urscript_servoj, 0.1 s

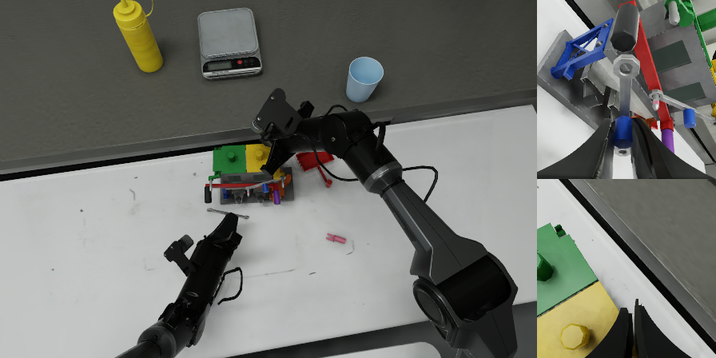R joints 20 120 -110 23 49 -43, 501 -46 175, 43 48 -76, 78 -62 5, 0. L joints -42 105 -35 -16 -51 -57, 364 52 99, 85 -43 -30, 3 -54 84, 10. Camera 161 1 794, 38 -5 -92, -14 -99 0
servoj([0.3429, 2.0957, -1.9125, 0.4053, 0.8580, -0.7437]) # right
rq_move(255) # right
servoj([-0.7312, 1.8364, -0.6026, -0.2831, -0.8868, -0.9905]) # left
rq_move(229) # left

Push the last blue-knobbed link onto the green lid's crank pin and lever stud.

servoj([0.3463, 2.1029, -1.8923, 0.4391, 0.9123, -0.7385]) # right
servoj([-0.7319, 1.8515, -0.6486, -0.2982, -0.9871, -1.0063]) # left
rq_move(255) # left
